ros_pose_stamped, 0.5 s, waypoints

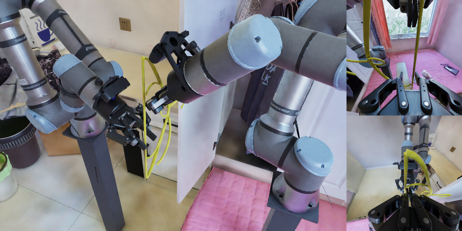R -238 -21 574, 12 70 -71, 99 -17 0, 5. L -233 -1 437, -15 -87 -47, -98 17 -1, 41. Camera -686 -273 974, 70 30 -65, 40 -92 0
right_pose: {position: {x: -0.2382, y: -0.0214, z: 0.5735}, orientation: {x: -0.706, y: -0.595, z: -0.295, w: 0.246}}
right_gripper: {position: 0.0047}
left_pose: {position: {x: -0.2328, y: -0.0012, z: 0.4371}, orientation: {x: 0.550, y: -0.658, z: 0.332, w: 0.392}}
left_gripper: {position: 0.0406}

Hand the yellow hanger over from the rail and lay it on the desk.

right_pose: {position: {x: -0.2380, y: -0.0215, z: 0.5733}, orientation: {x: -0.707, y: -0.595, z: -0.294, w: 0.245}}
right_gripper: {position: 0.0004}
left_pose: {position: {x: -0.2343, y: -0.0077, z: 0.4347}, orientation: {x: 0.550, y: -0.658, z: 0.332, w: 0.393}}
left_gripper: {position: 0.0401}
